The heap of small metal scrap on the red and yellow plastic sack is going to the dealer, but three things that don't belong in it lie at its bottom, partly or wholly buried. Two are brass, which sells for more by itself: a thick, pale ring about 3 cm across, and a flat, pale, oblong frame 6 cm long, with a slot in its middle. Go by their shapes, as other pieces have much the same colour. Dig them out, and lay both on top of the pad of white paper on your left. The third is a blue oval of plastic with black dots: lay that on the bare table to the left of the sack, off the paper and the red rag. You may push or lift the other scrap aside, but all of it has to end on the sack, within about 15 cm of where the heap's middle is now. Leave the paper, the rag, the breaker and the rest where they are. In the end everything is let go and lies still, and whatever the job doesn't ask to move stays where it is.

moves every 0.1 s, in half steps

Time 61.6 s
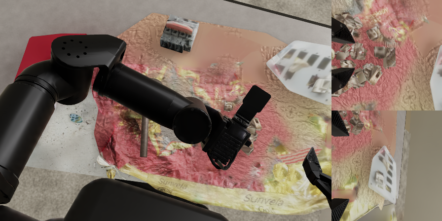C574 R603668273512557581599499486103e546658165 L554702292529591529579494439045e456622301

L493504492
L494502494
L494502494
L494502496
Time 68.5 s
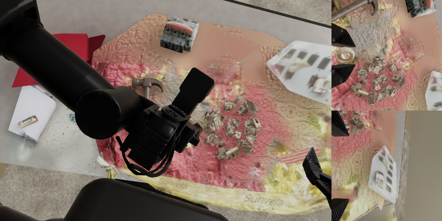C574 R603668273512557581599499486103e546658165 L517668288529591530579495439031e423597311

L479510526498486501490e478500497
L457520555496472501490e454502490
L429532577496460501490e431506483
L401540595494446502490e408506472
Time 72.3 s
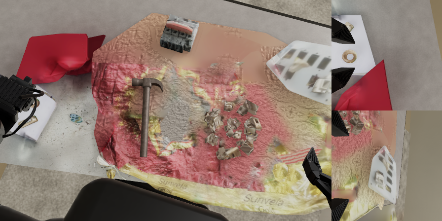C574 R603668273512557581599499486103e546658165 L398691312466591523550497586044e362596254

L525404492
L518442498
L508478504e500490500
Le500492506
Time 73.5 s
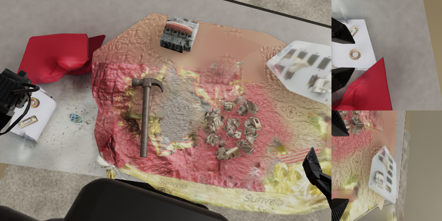C574 R603668273512557581599499486103e546658165 L401679311467591524550496586044e361594250

hold
hold
hold
hold
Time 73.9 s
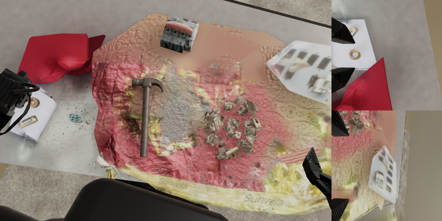C574 R603668273512557581599499486103e546658165 L401679311467591524550496587045e361594250

done
